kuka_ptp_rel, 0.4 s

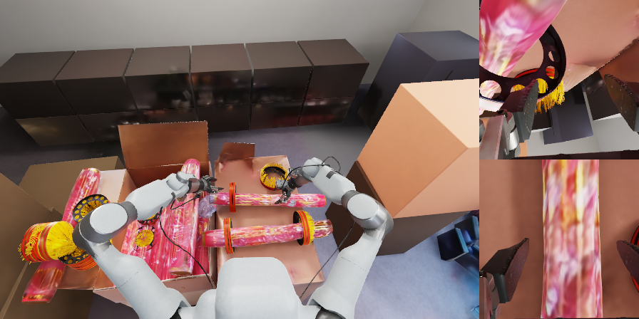R joints -126 -57 64 66 71 2 -59, 595 -173 827, 6 46 -89, 100 0 6, 80. L joints 111 53 -57 -93 78 -7 -19, 627 129 903, 49 -56 -67, 81 58 11, 58. Camera -52 35 1901, 65 -1 -76, -1 -100 1

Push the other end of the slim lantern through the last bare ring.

R: PTP_REL {A1 2.51, A2 2.14, A3 0.02, A4 0.19, A5 2.09, A6 -3.14, A7 -1.37}
R: GRIP(67.5)
L: PTP_REL {A1 -6.02, A2 -0.75, A3 -3.45, A4 -9.49, A5 -27.17, A6 -9.24, A7 19.30}
L: GRIP(67.9)
